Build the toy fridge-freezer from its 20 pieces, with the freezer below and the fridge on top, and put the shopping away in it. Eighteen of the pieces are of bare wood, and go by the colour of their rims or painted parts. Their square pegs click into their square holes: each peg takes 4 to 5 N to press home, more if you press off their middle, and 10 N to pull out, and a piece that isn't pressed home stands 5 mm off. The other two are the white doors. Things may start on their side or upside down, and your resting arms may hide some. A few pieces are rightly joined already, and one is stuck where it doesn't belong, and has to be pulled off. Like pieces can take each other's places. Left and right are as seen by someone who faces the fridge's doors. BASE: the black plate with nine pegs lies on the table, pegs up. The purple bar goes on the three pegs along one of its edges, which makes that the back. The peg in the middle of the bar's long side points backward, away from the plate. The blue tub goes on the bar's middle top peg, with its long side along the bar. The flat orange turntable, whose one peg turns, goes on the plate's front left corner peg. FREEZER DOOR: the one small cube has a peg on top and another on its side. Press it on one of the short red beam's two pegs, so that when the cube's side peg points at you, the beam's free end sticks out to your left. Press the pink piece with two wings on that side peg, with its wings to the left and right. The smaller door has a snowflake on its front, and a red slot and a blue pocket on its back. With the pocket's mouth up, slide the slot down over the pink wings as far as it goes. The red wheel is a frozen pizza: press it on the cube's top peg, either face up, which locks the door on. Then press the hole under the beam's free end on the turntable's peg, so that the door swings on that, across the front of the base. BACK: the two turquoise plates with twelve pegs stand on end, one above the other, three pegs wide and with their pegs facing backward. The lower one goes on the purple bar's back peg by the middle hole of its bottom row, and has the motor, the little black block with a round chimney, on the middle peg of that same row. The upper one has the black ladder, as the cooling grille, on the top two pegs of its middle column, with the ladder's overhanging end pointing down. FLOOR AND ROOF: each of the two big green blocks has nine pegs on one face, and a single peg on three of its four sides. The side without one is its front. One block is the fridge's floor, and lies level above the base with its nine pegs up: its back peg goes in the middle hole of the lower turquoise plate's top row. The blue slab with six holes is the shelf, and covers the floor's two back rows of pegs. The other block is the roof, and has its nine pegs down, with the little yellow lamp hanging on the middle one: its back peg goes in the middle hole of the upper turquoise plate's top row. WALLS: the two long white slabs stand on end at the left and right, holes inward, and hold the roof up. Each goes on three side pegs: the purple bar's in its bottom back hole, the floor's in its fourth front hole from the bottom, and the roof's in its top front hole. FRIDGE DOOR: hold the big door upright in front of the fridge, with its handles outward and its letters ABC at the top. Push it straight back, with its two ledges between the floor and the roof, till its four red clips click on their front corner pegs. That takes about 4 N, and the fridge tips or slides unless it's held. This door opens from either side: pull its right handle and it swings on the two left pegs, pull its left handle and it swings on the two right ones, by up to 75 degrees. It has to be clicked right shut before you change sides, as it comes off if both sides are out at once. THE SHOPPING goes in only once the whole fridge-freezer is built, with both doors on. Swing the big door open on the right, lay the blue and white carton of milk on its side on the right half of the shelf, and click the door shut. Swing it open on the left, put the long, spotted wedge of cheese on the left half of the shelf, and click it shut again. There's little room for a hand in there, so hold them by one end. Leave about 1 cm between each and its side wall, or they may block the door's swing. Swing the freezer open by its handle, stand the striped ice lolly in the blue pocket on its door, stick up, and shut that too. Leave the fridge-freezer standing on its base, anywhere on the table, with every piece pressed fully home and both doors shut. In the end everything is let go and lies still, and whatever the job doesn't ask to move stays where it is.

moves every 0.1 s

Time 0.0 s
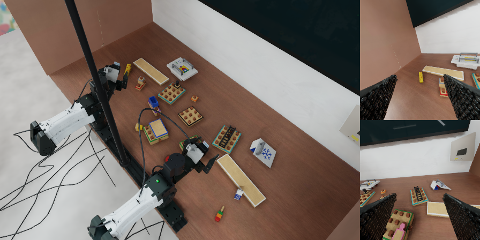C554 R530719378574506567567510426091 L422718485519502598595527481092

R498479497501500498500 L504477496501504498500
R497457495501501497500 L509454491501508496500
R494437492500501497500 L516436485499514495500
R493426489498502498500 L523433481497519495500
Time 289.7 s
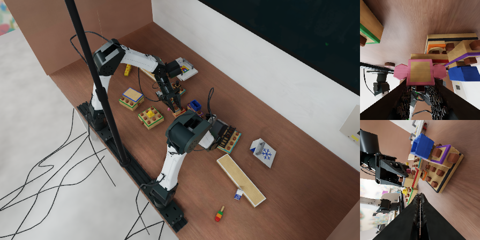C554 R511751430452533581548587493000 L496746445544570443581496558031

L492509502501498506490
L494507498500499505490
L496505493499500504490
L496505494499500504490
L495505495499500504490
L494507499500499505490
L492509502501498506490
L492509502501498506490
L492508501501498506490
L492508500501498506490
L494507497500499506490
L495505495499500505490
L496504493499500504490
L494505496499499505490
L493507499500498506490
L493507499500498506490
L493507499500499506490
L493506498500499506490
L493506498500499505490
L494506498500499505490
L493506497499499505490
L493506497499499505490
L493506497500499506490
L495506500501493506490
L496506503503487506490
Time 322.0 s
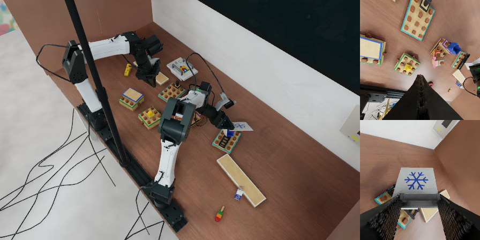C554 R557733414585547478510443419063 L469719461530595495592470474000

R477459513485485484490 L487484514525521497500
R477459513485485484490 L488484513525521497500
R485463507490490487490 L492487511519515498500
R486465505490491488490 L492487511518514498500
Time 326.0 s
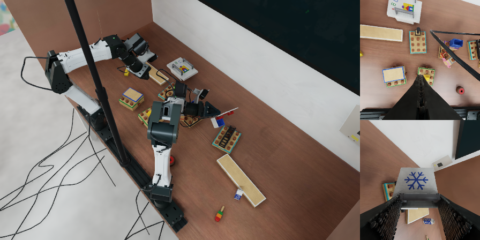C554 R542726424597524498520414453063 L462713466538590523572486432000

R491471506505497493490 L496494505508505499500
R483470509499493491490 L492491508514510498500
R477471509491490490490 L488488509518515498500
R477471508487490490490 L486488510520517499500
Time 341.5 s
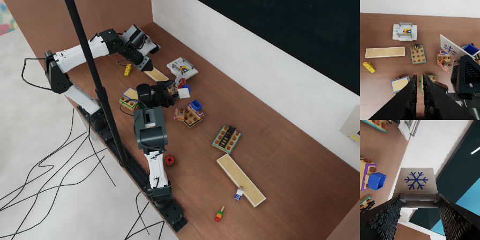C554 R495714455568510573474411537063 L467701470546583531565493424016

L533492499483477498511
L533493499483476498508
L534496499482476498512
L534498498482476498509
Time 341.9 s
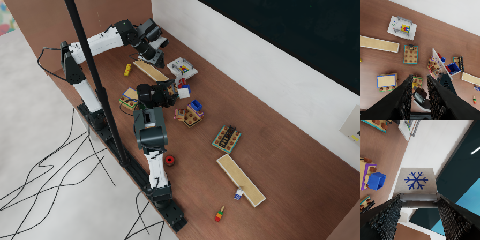C554 R495714455568510573474411537063 L479697470541587526579480442031

L534502497482476498511
L534504495482477498508
L523506495486483499500
L521509495487485500500
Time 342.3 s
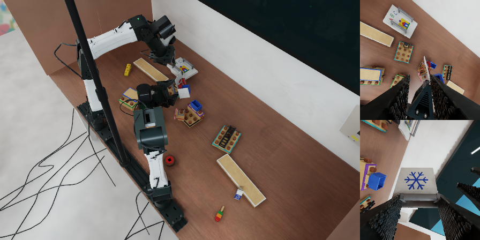C554 R495714455568510573474411537063 L489696471539589522589471464040

L519510494488487500500
L522511494488488500500
L516513494489491501500
L511515494492494502500
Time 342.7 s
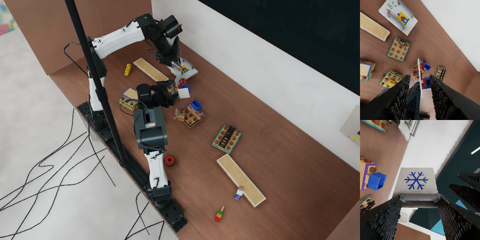C554 R495714455568510573474411537063 L495697471538590519591466477040

L507515494494496502500
L506516494495497502500
L507518495495498502500
L507521495495499503500
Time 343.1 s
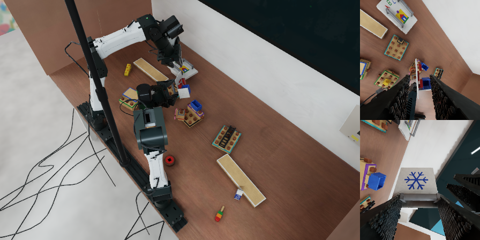C554 R495714455568510573474411537063 L497697471540590518591463481040

L505524495495499505500
L504525495495500506500
L502523495496500505500
L502520494497501505500
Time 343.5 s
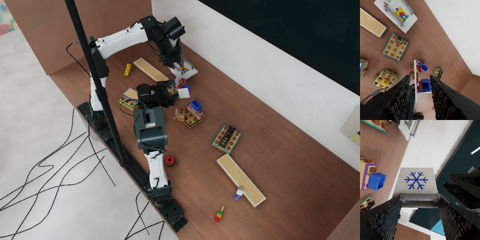C554 R495714455568510573474411537063 L498699471539590517592464483040

L500518494497501505500
L500516494497501504500
L500516495497501504500
L499516495497501505500
L499516495497501505500
L499516495497501505500
L499516495497501505500
L499516495497501505500
L499516495497501505500
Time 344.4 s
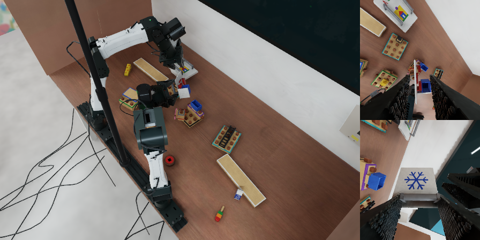C554 R495714455568510573474411537063 L498700471539591517592464483040

L499514495497501504500
L499511496498500503500
L499505497
L499503498
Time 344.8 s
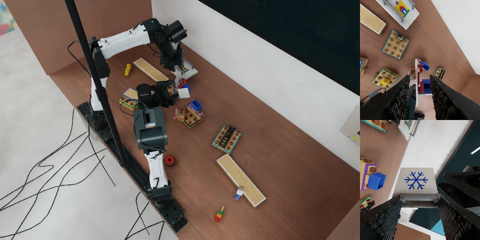C554 R495714455568510573474411537063 L498703470536592515593466484040

L499502499
L499503500
L499502500
L499502500
L499502500
L499502500
L499502500
L499502500
L499502500
L499502499
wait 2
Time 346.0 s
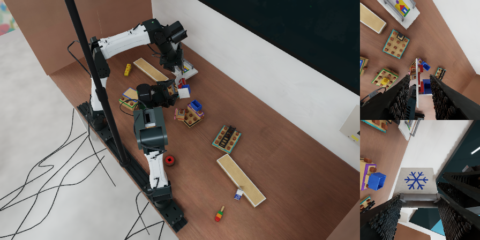C554 R495714455568510573474411537063 L498703470536592515593466484040

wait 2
L499503502
L498506505499498501500
L498508506
L499507507500497500500
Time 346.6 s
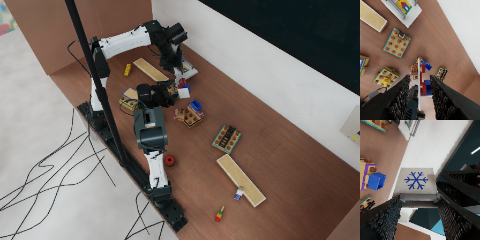C554 R495714455568510573474411537063 L498706469534593514594468484040

L500508506
L502506507
L504508506
L506509505
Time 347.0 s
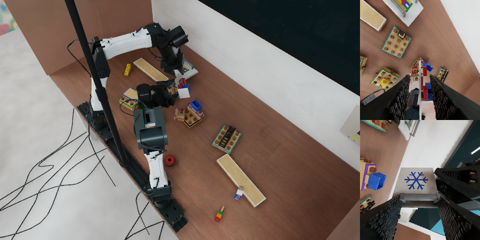C554 R495714455568510573474411537063 L498709470533593513594468485040

L505509505
L505509505
L504509506
L504507506
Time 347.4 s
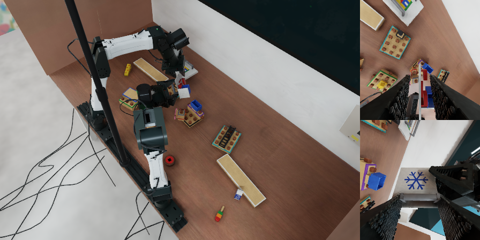C554 R495714455568510573474411537063 L500712470534593514594468486040

L503507506
L503506506
L503505506
L503504506
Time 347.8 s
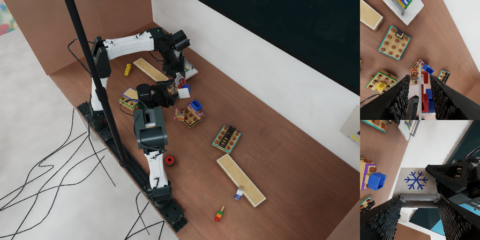C554 R495714455568510573474411537063 L500714470534593513594468486040

L502502505
L501501505
L501500505
L501500505
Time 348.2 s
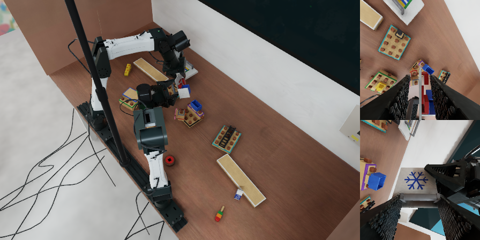C554 R495714455568510573474411537063 L500715470534593513594468486040

L502500505
L501500504
L500500503
L500500503
L500500503
L500500503
L500500503
L500500502
L500500502
L500500502
L500500502
L500499502
L500499502
L500499502
L500499502
L500499502
L500499502
L500499501
L500498501
L500499501
hold
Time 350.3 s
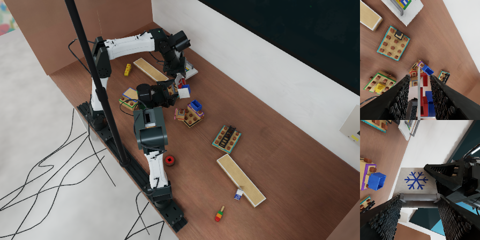C554 R495714455568510573474411537063 L501715471534593514594468486040

L499499503500500500460
L498499504500500500460
L499498504500500500485
L499498503
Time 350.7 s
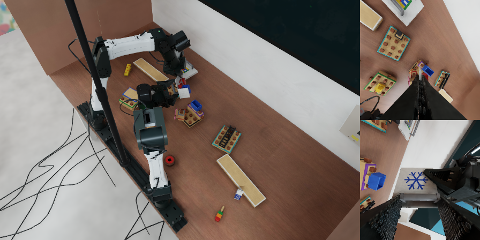C554 R495714455568510572474411537063 L501715471534593514594468486004

L499498503
L499498503
L499498503
L499498503
L499498503
L499498503
L500498503
L500498503
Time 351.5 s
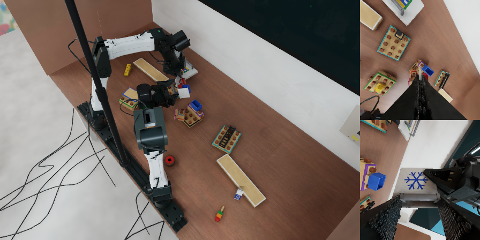C554 R495714455568510573474411537063 L501715471534593513594468487004

L500498502
L500498502
L500498503
L500498503
L500498503
L500498502
L500498503
L500498502
L500498502
L500498502
L500498502
L500498502
L500498502
L500498502
L500498502
R501500499500501500521 L500498502
R501500499500502500521 L500498502
R501500499500502500517 L500498502
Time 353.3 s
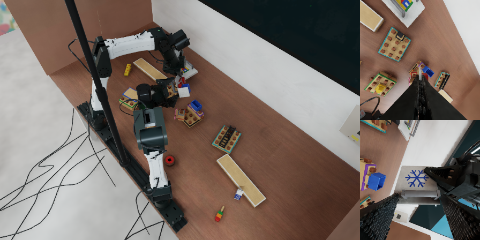C554 R495713455568510573474411537082 L500715473534593514594468487004

L501498498
L501498496
L501499496
L501499496
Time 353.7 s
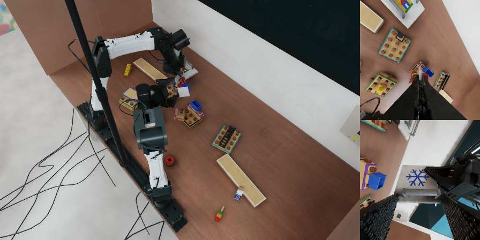C554 R495713454568510572474411537082 L500715473534593514594468487004

L501499496
L501499496
L501499496
L501499496
L501500496
L501500495
L501500496
L501500496
L501500496
L501500496
L501500496
L501500496
L501500496
L501500496
L501500496
L500500497
L500500497
L500500497
L500500498
L500500498
R496503491498499500500 L500500496
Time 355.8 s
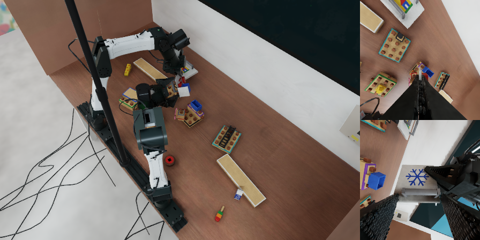C554 R495713454569510572474411537082 L500715473534593515594468487004

R493504481 L501500495
R492501473 L501500495
R490497468 L502500495
R495501469500499507500 L502500495
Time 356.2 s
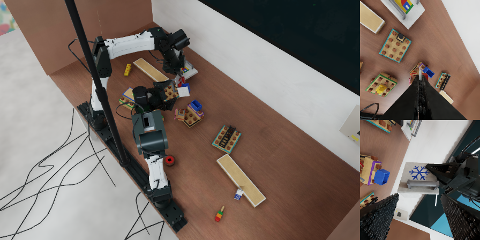C554 R492713449568512572474412539082 L500715473533593515594469487004

R501507471501499514500 L502499495
R505511477505498521500 L502500494
R504513483508496525500 L502499495
R502518487508494527500 L502499495
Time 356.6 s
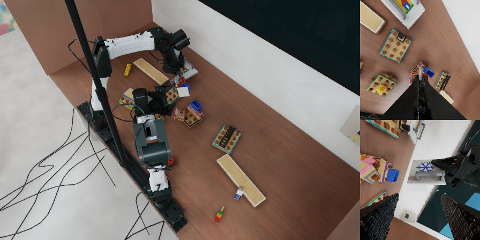C554 R493715442565523573488409539082 L500715473533593515594469487004

R503522488507494528500 L502499495
R502522488506493529500 L502499495
R501523488506493529500 L502499495
R499522489506492530500 L497492490502500500498
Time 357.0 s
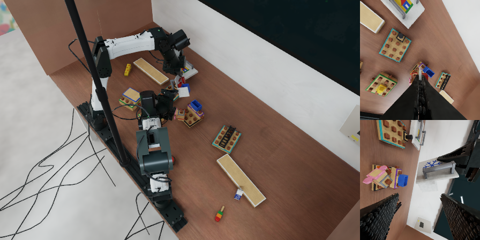C554 R496719439555534576512406533082 L500715472533593515594469486004

R498524489505492530500 L491485485505499501498
R497525488504492529500 L485490479510498504498
R496525487503491529500 L481494477515497506498
R495525487503491529500 L477502475518495508498
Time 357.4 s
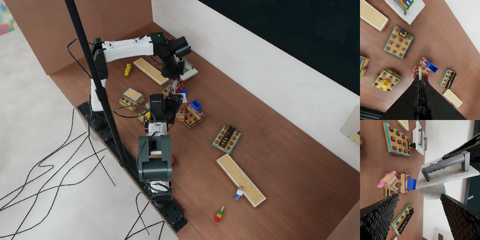C554 R498724437541543580535411530082 L498715464527593524596477481004

R494525486503491529500 L476508477520494510498
R494525487503491529500 L476515474519495512498
R494522488503491529500 L478519468517497512498
R492523487503490529500 L486521478513496508498
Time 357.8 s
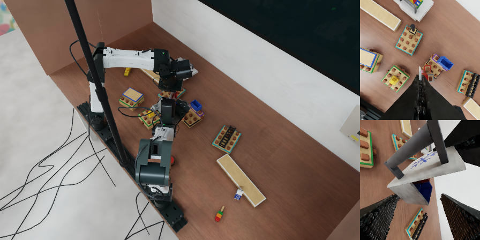C554 R501730434526550582556422529082 L492721453514590541597495478004

R489522487504489530500 L493522495511493503498
R489519487505490530500 L494519503507494502498
R488520487504490530500 L495515504505495502498
R487521486504490530500 L495509504503497502498
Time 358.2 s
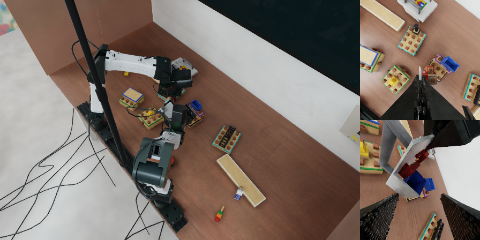C554 R503734431510549586573437527082 L491724452511588547598498481004

R486525484502489531500 L497506503502498501498
R485528482501489531500 L497506503
R484525482502488531500 L497506503
R484524481502488531500 L497506503
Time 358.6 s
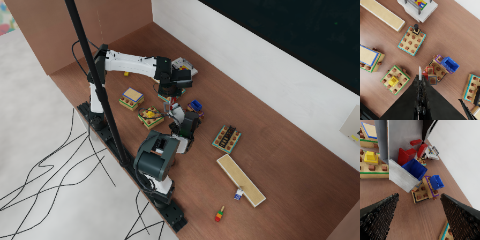C554 R505739429493546589586457529082 L491725452510588547598498482004

R483522481501488530500 L497506503
R481517483500490524500 L497505502
R481514484501491521500 L498503502
R483512485501492520500 L499502501
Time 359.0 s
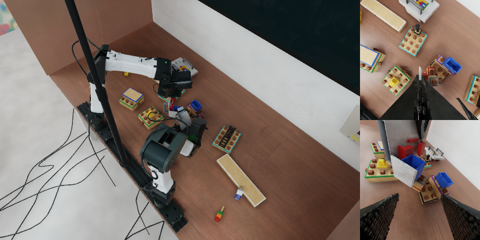C554 R505742427480540589591474532082 L491726453509587548598499482004

R486515483500492520500
R485513483500493518500
R487509485502492518500
R490507486503492520500
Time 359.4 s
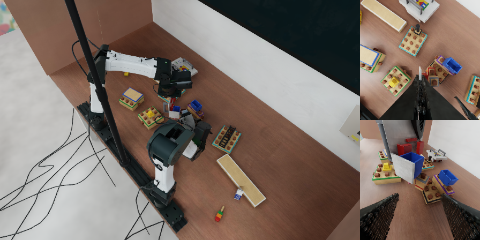C554 R505744426472534590593486535082 L491726453509587548598499483004

R491507486502492519500
R488505488501493515500
R487500491501494509500
R488500492501495506500
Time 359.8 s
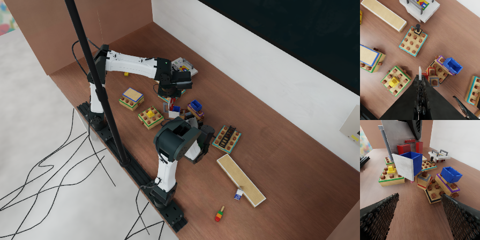C554 R505746425465529589593496537082 L491726453509587548599499483004

R490501492500496505500
R491501492500497504500
R492502492500497504500
R492502492500497503500
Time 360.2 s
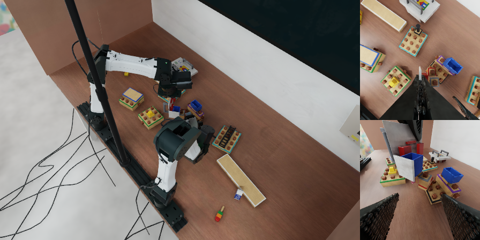C554 R505745425465529589592497538082 L491726453509587548599499483004

R492502492500497503500
R492502492500497503500
R492502492500497503500
R492502492500497503500
R492502492500497503500
R492502493500497503500
R493503493500498503500
R494503494
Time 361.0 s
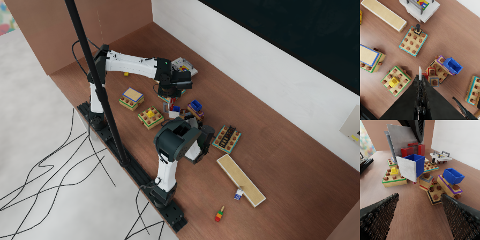C554 R504745424463527589592497539082 L491726453509587548599499483004

R495504494
R495505494
R495505494
R495505495
R495505495
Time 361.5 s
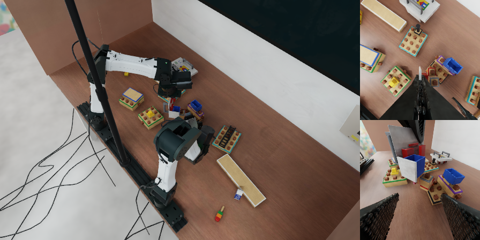C554 R504745424463527589592497539082 L491726453509587548599499483004

R496504495
R495505495
R495505495
R495505495
R495505495
R495505495
R495505495
R495505495
R496503496
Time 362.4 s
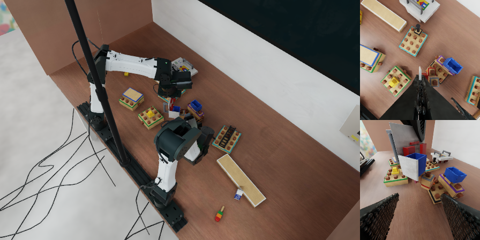C554 R503746423462527588592499540082 L491726453509587548599499483004

R498502498
hold
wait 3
L503505499500499499498
L505511498
